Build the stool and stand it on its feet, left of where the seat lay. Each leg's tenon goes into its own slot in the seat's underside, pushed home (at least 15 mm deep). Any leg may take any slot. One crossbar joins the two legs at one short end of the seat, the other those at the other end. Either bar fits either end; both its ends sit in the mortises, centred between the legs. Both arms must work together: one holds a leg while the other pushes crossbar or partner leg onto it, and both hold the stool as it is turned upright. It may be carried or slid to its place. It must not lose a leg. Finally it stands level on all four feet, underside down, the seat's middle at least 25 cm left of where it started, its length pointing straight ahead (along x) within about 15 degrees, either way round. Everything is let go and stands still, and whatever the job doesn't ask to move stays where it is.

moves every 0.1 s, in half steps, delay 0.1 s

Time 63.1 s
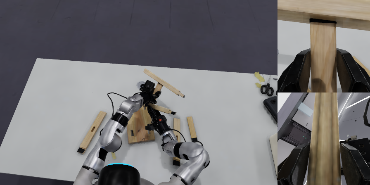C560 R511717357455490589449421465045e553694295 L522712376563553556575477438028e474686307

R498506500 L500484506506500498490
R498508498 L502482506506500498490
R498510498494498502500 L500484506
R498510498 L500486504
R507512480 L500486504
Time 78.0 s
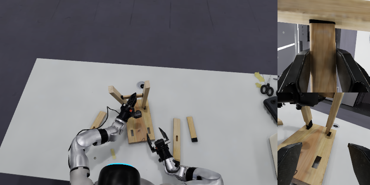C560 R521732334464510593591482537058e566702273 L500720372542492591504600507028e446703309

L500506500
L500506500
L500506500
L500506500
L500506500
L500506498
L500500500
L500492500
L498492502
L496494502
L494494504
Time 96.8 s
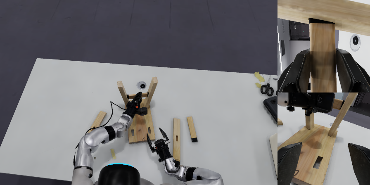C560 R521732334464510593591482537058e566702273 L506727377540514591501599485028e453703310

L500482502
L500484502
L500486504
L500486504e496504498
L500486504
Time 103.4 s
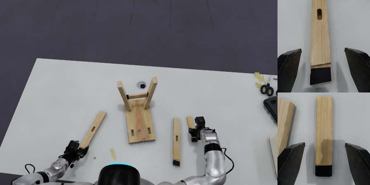C560 R575750341496586551600500508051e565689279 L433746323534564569590500456055e408682267

R500494504 L496502496
R502494504 L496502496
R502494504 L496502496
R502494504 L496502496
R502494504 L498502496
R502494504 L498502496
R502494504
R502494504
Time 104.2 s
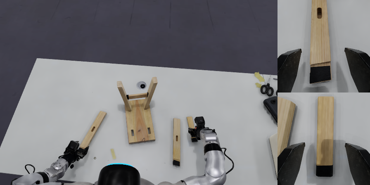C560 R575750341495586551600500509051e564689279 L432746323534564569590500456055e408682267

R502494504
R502494504
R503506516 L503514512
R501520528504502498500 L507528526498498500500
R503516524 L505526524
R507518520 L501522524
R509520518 L501520524
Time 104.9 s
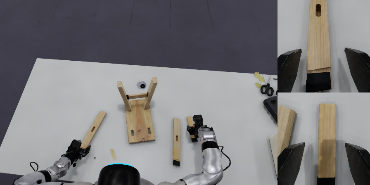C560 R574753345495585552600500509051e563691282 L434750325534565568590499457055e407687268

R507524518 L505520528
R509518512 L501514524
R510516507 L501510520
R508516506 L503508520
R506516506 L505508520500500502500
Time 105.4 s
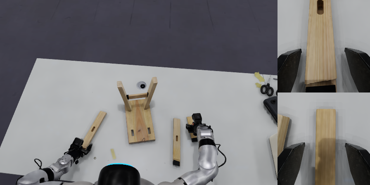C560 R574756348496585553600500508051e561694286 L435755328533566568590499457055e407692269

R506516504 L505506520
R506514504 L503506518
R506514504 L503504518
R506508502498500496460 L503500516502500500460
R506506498498500496460 L503496512504500500460
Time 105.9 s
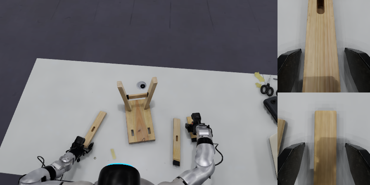C560 R574759350496585553600500508044e559697288 L435757331533567567590499457049e407695271

R508504496498500496462 L503494510504500500460
R506502498500500498473 L503494510504500500467
R506502496500500498473 L502494508502500498467
R504502498500500498473 L502494508502500498467
R504502496 L502494508
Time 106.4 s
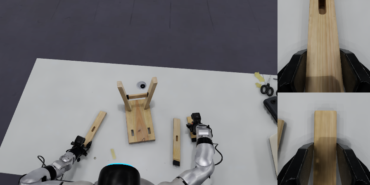C560 R574759350496585553600499508027e559697288 L435757331532567567590499457034e407695271

R504502498 L502494508
R504502498 L502494508
R504504498 L502494508
R504502498 L502494508
R504502498 L502494508
R504502498 L502496506
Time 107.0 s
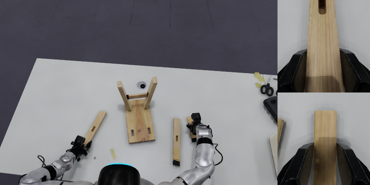C560 R574759350497585553600499508027e559697288 L435757331532567567590499457034e407695271

R504504498 L500496504
R504502498 L500498502
R504502498
R504504498
R504502498
R504504498
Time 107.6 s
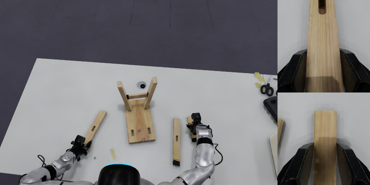C560 R575759350497585553600499508028e559697288 L435757332533566567590499457034e407695271

R502504498
R502502498
R502502498
R502504496
R502502498
R502502498
R504504498
R504502498
R504502498
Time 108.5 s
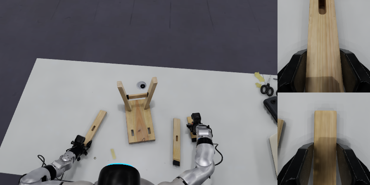C560 R574759350497585553600499508028e559697288 L435757332533566568590499457034e407695271

R502504496
R502504498
R502502498
R504504496
R502502498
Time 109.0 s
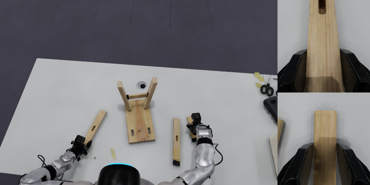C560 R574759350497585553600499508028e559697288 L435757332533566568590499457034e407695271

R504504496498500498514
R504506494498500498511
R504510494498500498509
R504512492
R506508494
R504506496
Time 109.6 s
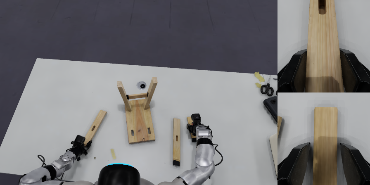C560 R574760350497585553600499508037e559697288 L435757332533566568590499457034e407695271

R504506496498500500463
R504506496498500500463
R504506496498500500473
R502506494498500498473
R502506494498500498473
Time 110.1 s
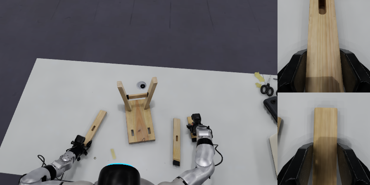C560 R575760350496585553600499508028e559697288 L435757332533566568590499457034e407695271

R502506494 L510480499502502498490
R504506496 L520458499506504496490
R502506496 L548448495509512487490
R504506496 L568450494513516479490
R502506496 L556468495511514483490
